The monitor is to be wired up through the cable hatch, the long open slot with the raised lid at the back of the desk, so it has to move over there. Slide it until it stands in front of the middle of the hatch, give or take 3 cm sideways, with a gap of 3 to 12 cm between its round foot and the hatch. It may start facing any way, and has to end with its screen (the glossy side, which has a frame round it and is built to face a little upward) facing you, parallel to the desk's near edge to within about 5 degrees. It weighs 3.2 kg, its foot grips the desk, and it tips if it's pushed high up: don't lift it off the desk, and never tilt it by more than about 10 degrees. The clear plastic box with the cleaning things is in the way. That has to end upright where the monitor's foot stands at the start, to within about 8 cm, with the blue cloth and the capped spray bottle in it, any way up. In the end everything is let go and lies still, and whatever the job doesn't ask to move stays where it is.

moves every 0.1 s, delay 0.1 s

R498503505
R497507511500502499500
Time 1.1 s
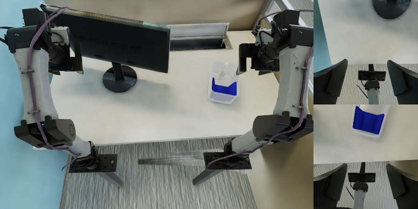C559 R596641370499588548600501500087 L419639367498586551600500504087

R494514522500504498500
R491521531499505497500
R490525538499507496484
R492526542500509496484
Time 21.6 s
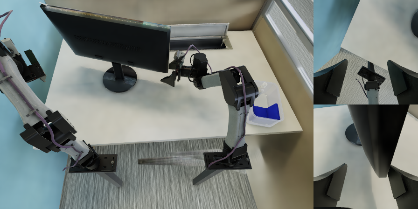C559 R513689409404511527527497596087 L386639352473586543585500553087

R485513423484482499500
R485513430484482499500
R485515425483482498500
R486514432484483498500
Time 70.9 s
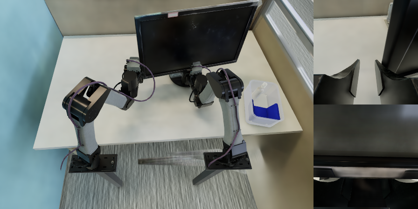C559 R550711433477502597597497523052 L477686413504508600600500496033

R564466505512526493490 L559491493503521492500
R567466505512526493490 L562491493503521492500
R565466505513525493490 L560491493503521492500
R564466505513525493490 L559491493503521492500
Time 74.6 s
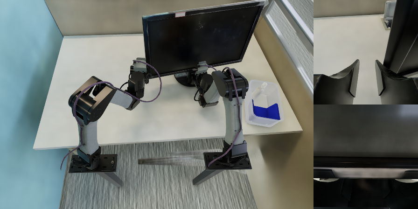C559 R557711434478503597597498522052 L484687413504508600600501496034

R509500495501509502490 L499505500
R509500495501508501490 L500503500
R509500496501507501490 L501502500
R508500496501507501490
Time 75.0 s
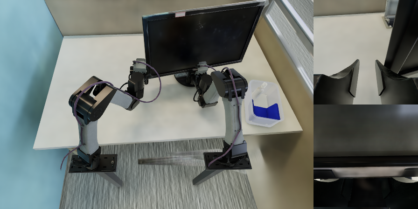C559 R558711433480503598598499520052 L483689413504509599600502496034

R509500496501507501490
R509500496501506501490
R506500497501502501490 L499500491500496499500
R503499499501498500490 L498500482500492499500
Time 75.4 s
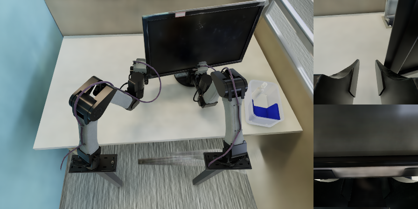C559 R558711433481503598598499519052 L484689413504510599600502496034

R503500499 L502498484501492499500
R501500498 L506492491502493499500
R511493501503501498490 L515483498504498496500
R521487503506504496490 L522480502505503494500
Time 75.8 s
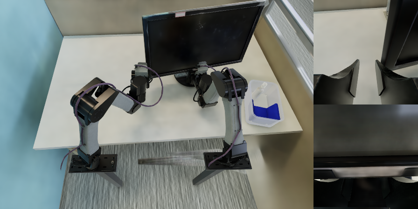C559 R558711433481503598598499519052 L484692409501512599600503499034

R527483505508506495490 L528477503506506492500
R533478506509507494490 L533475503506508492500
R538475507510509493490 L536474503506510491500
R542472508512510492490 L541471502507512490500
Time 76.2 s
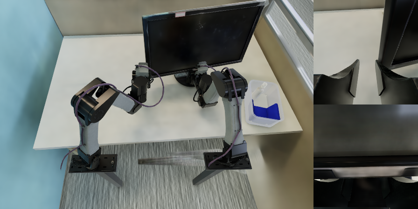C559 R558711433481503598598499519052 L486692408501512599600502499034

R545470508512511491490 L544470502507513489500
R549467509513512490490 L548468501508515489500
R552466509514513490490 L551468501508516489500
R555465509514514489490 L554467501508516488500
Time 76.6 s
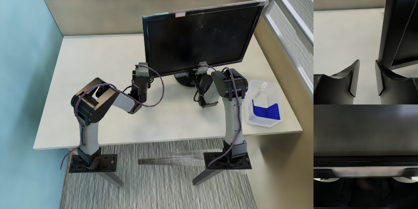C559 R558711433479502598598499521052 L486691408501512599600501499034

R557465510514515490490 L557467501508516488500
R559465510514516490490 L559467501508516489500
R563465510514517489490 L562467501508517489500
R566465511514517489490 L565467501508518489500
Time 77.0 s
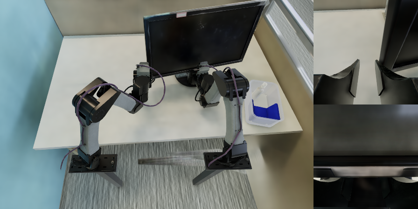C559 R559711433477502597597499523052 L487691409500512599600501500033

R564465510514517489490 L564467500508518489500
R562465510514518490490 L561467499508519489500
R564464511514519490490 L563467498508519489500
R562464511514519490490 L562467498508519489500
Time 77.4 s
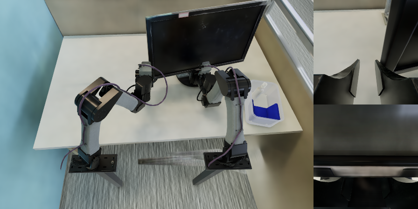C559 R561711433476502597597499524052 L489691410499511599600501501033

R562465511514519490490 L561467498508519489500
R565464511514519490490 L564467499508519489500
R564464511514520489490 L563467499508519489500
R563464511514520490490 L562467499508520489500
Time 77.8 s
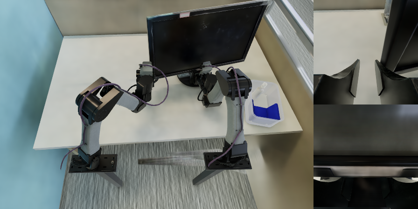C559 R562711433475502597597499525052 L491691410498511599600500502033

R565464511514520489490 L564467498508520489500
R563464511514520489490 L562468497507520490500
R563464511514520489490 L562468498507520490500
R566464511515520489490 L565468498507520490500
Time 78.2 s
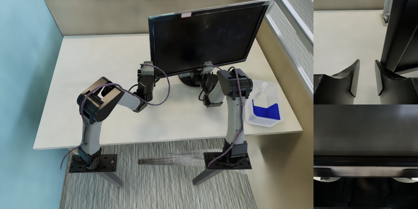C559 R564711433475502597597499525052 L492691410499511599600500501033

R565464511515520489490 L564469497507520490500
R563464511515520489490 L563469497507520490500
R566463511515520489490 L565469497507520490500
R565463511515520489490 L564470497507520490500
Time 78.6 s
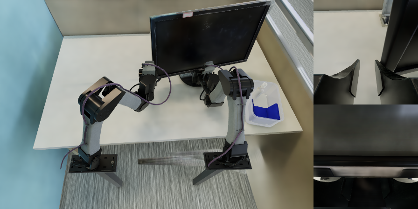C559 R565711433475502597597499525052 L493691411499511599600499501033

R564463511515520489490 L563470497507520490500
R561463510515520489490 L561470496507520490500
R564463510515519489490 L564470496507520490500
R564463510515520489490 L563470496507520490500
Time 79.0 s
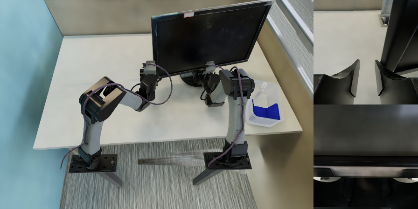C559 R567711434476502597597499524052 L495691411499511599600499501032

R563463510515519489490 L563470496507520490500
R561463510515520489490 L561470495507520490500
R565463510515520489490 L564470496507520490500
R565463510515520489490 L564470496507520490500
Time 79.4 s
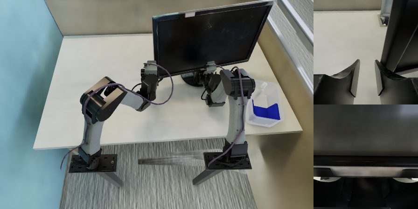C559 R568711434476502597597499524052 L496691411499511599600500501032

R564463510515520489490 L563470496507520490500
R561463510515519489490 L561470495507520490500
R564463510515519489490 L563470495507520490500
R564463510515520489490 L563470495507520490500
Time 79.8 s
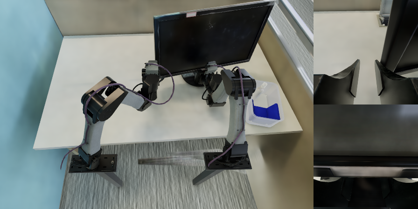C559 R569711434476502597597499524052 L497691411499510599600500501032

R563463510515519489490 L563470495507520490500
R561463510515520489490 L561470495507520490500
R565463510515520489490 L564470495506520489500
R565462510515520489490 L564470495506520489500
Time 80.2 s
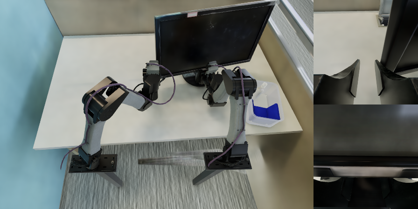C559 R570711434476502597597499524052 L498691411499510599600500501032

R564463510515520489490 L563470495506520490500
R562463510515519489490 L561471494507520490500
R565462510515520489490 L564471495507520490500
R564462510515519489490 L564471495507520490500
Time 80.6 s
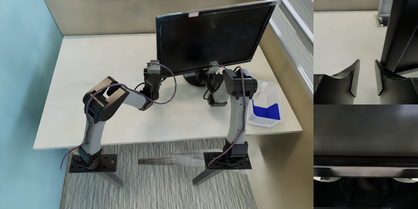C559 R572711434476503597597499524052 L499690412499511599600500501032

R564463510515519489490 L563471495507520490500
R561463510515519489490 L561471494506520489500
R564462510515519489490 L563471494506519489500
R563462510515520489490 L563471494506519489500
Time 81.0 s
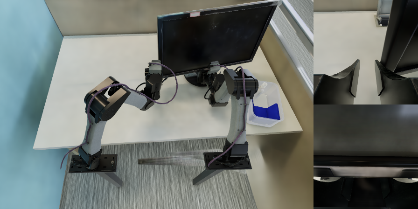C559 R573711434476503597597499524052 L501691412500510599600500500032

R563462510515519489490 L562471494506520489500
R561463510515519489490 L560471494506520489500
R564462510515519489490 L563471494506520490500
R564462510515519489490 L563471494506520490500
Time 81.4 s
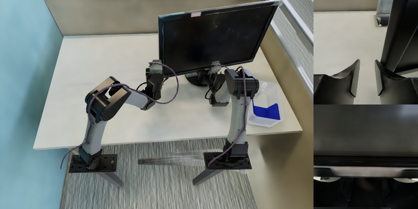C559 R574711434476503597597499524052 L502691412499511599600499501032

R563462510515519489490 L563471494507520489500
R561462510515519489490 L560471493507519489500
R564462510516519489490 L563471494506519489500
R564462510516519489490 L563471494506519489500
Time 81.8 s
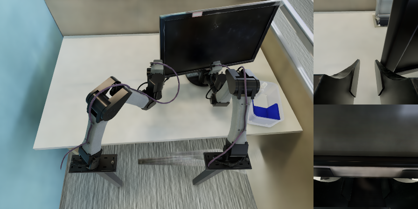C559 R575711434476503597597499524052 L503690412500511599600499500032

R563462510516519489490 L562471494506520489500
R565462510516519488490 L565471493506520489500
R563461510516519488490 L562472493506519490500
R563461510516519488490 L562472493506519490500
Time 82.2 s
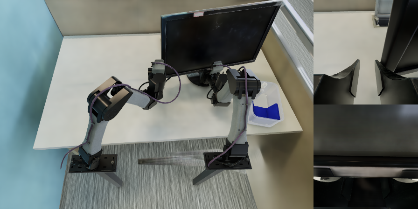C559 R577711434476503597597499524052 L505690412500511599600499500032

R561462510516519488490 L560471493506520489500
R561461510516519488490 L561472493506520489500
R561461510516519488490 L560472493506520489500
R561461510516519488490 L560472493506520489500
R560461510516519488490 L560472492506520489500
R560461510516519488490 L560472493506520489500
R560461510516519488490 L560472493506520489500
R560461510516519489490 L560472493506520489500
R560461510516519488490 L560472492506520489500
R562461510516519488490 L562472493506520489500
R562461510516519488490 L562472493506520489500
R562461510516519488490 L562472493506520489500
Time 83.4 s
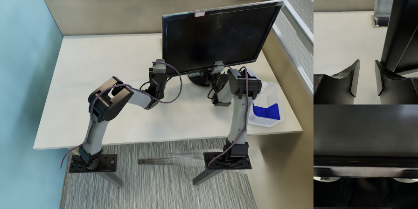C559 R578711434477503597597499524052 L506690413500511599600499500032

R561461510516519488490 L560472492506520489500
R547469509513516491490 L547477494505515492500
R538475508510513494490 L536481496505511494500
R531481508509511495490 L529484497504508496500
R531481508508511495490 L528484497504508496500
R525484507507510497490 L522486497503506497500
R521488506506509498490 L517488498503504498500
R517490505505508499490 L514489498503503499500
R515492505504507499490 L511490498503502500500
R513493505504506500490 L508491499502501500500
R510495504503506500490 L506492499502500501500
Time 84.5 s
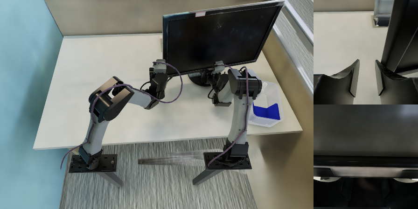C559 R579711434477503597597499523052 L506690413499510599600500501034

R508496504502505501490 L503493499
R506498503502505501490 L501494499502499502500
R504499503501504502490 L499495499501498502500
R505499503501504502490 L500495499
R506499503501505502490 L500495499
R506499503501505502490 L501495499
R506499503501505502490 L500495499
R506499503501505502490 L501495499
R506499503501505502490 L500495499
R506499503501504501490 L501495499
R506499503501504501490 L501495500
R506499503501503501490 L501495501
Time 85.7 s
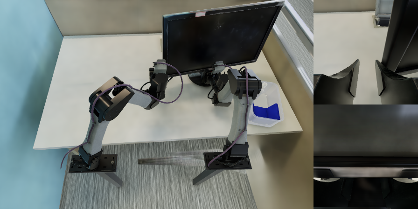C559 R579711434478503597597500522051 L506690412498510599600502502034

R506499503501503501490 L501495502
R505499503501503501490 L501496502
R505499503501503501490 L501496501
R504499503 L501498501
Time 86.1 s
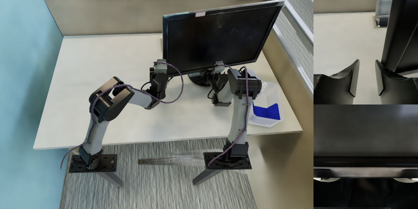C559 R579711434478503598598500522051 L506690413497510599600502502034

R504499503
R504499503
R504499503
R504499503
R503499503
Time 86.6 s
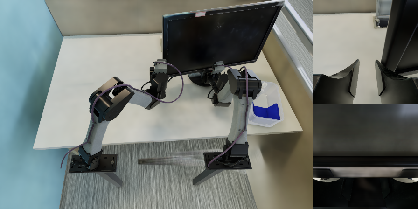C559 R579711434478502598598500522051 L506689413497510600600502503034

R503499503
R503499503
R504499503
R494492500503498501490 L508496500501504498500
R485484497505494502490 L516492499502506495500
R478479496507492503490 L522489499503508494500
R473473496509490503490 L528486498504511492500
R470471497509492504490 L528485506504515492500
R467468498510495504490 L528484513504519492500
R466467500511497504490 L527484519504522493500
R465466500511498504490 L528484522504524493500
R465465501511497504490 L530486521504525494500
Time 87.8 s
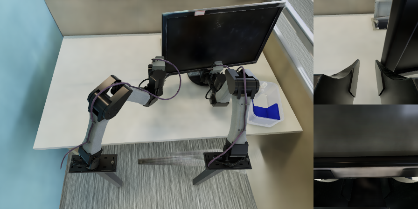C559 R578711435486502599599501514052 L504688417502510600600501498034

R465464501512497504490 L533488520504526494500
R465464501512496504490 L536488517504527494500
R464463501513496504490 L539489516504528494500
R477473500510495503490 L530493508503520496500
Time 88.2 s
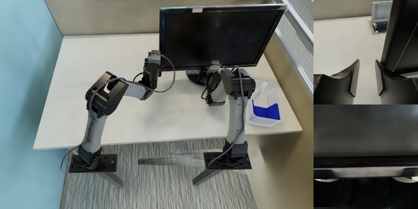C559 R577711436497502600600501503052 L501688426510510599599501490034

R489482499507495501490 L521497500502512497500
R500492498504494500490 L508501492501504499500
R510500497501495498490 L493505490501499501500
R506500497501495498536 L494505490
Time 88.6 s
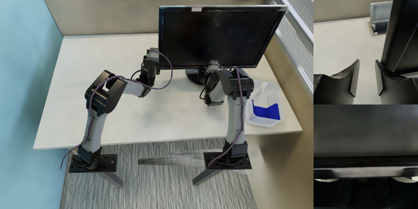C559 R576711436500503600600501500052 L501688429513510599599501486034

R505500497501495499536 L495504490
R505500497501494498532 L497498493
R493499498501492498500 L497497495
R492499498501491498500 L497497495
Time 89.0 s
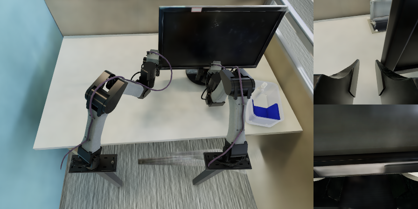C559 R580711436503502600600501497087 L500690428514511598599502486034

R492499498501491498500 L497497495
R492499498501491498500 L498496495
R492499491499492498500 L494493492
R492499484497493498500 L490491489
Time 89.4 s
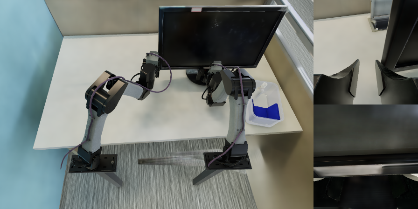C559 R581710436501501600600502499087 L500692426514511598599502486034

R492499470494494498500 L487489478
R493496460491494497500 L487485471502499498500
R492492468493495498500 L491485477503499497500
R492488469492495498500 L494484474503499497500
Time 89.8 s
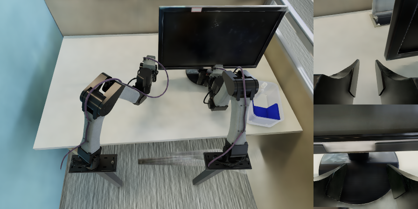C559 R581709427501504600600501499087 L496692419514512598599503485034

R492492466488495497500 L493487469502499497500
R492499459483494497500 L492490463
R492502458477494497500 L488484463500498498500
R492515457469494496500 L484480466499497497500
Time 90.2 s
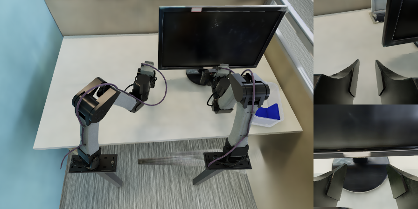C559 R582697420501498600600502499087 L494690409515512598599504484034

R492533463467495496500 L484485476498497498500
R499540459464495497500 L475486481492496498500
R505547452461495497500 L467491482486496500500
R514544448462495498500 L464495481483496501506
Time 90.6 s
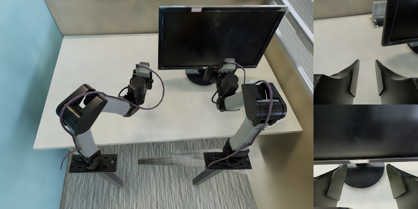C559 R583683413501502600600502499087 L490680400515510598599501485034

R518536449467495499500 L465498483482497501506
R518541451467494500500 L469508484480498503500
R507554457467493500500 L479518487481500504500
R505553456468492501491 L481512488483500502508
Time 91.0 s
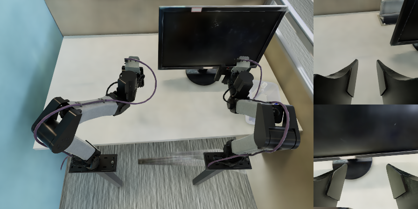C559 R594675405507507599600502493087 L479673395510519598600500490040

R505549455469491502491 L481502488484500501508
R512541451470492502494 L477491488485499499505
R504539457472492503500 L482488490488499498500
R502539458473491504490 L480490489487500498509
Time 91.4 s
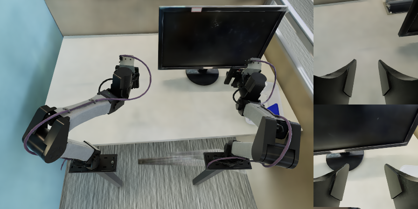C559 R604673397510514599599502490078 L472672392508530595600502491048

R503537458473491505490 L478495486485500499509
R510528456475492505494 L474493484483499499506
R501523463478491505500 L480492485486499498500
R498522463478490507490 L480490484486500498510
